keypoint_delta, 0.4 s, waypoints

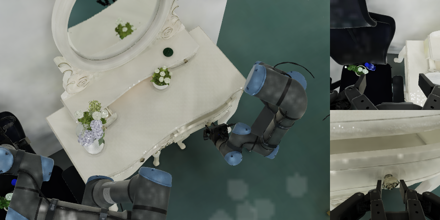R 241 1845 658, -26 61 74, 94 -1 34, 33. L -579 1336 382, -28 89 37, 81 0 59, 88. Camera 1902, 0 93 38, 100 0 0

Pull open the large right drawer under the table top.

R552500427505500501496500498
